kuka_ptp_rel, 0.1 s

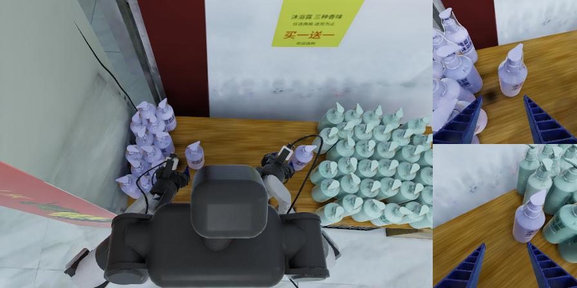R joints -1 -26 34 -130 31 91 -20, 345 -279 241, 66 -44 -61, -55 -83 0, 62. L joints 14 40 -34 -140 -12 53 51, 314 144 244, 76 -23 -61, -29 -96 0, 62. Camera -40 3 1474, 34 -1 -94, -1 -100 0

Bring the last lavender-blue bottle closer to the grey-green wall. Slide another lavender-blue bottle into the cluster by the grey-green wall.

R: PTP_REL {A1 0.45, A2 -0.09, A3 -1.16, A4 0.09, A5 -0.18, A6 -0.23, A7 0.42}
R: GRIP(62.5)
L: PTP_REL {A1 -1.00, A2 -0.14, A3 -0.32, A4 0.37, A5 0.62, A6 0.37, A7 0.45}
L: GRIP(62.7)
